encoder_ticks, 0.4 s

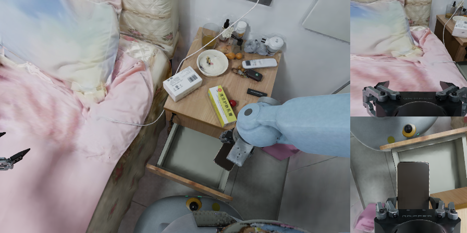R joints -92 -75 61 127 39 -6 -37, 320 -114 51, 8 -4 -100, 52 86 1, 69. L joints 122 -38 -109 -93 -40 24 74, 299 572 138, 70 -40 -59, -48 -88 2, 104. Camera 122 79 807, 38 1 -93, 3 -100 0
1000,1198,2746,3497,2496,1975,1628,69,3432,1614,809,991,1590,2326,2888,104

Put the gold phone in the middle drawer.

883,1174,2787,3491,2446,1907,1654,29,3432,1614,809,991,1590,2326,2888,104
